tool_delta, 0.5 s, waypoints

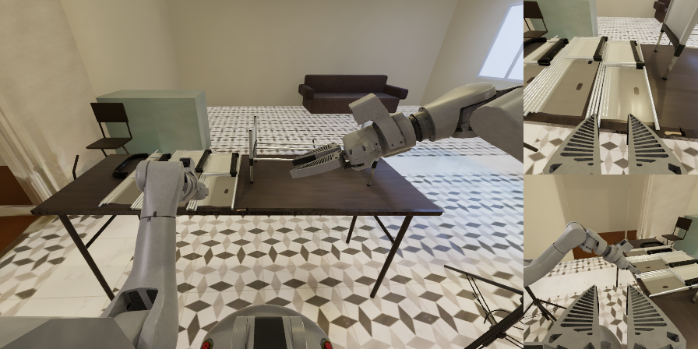R 89 241 454, -87 45 17, 19 0 98, 50. L -244 481 677, -8 65 76, 100 1 9, 50. Base. Camera 596, 0 50 87, 100 -1 0

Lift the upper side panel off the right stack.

R500500500500500500499 L500501500500500500499 B523497499
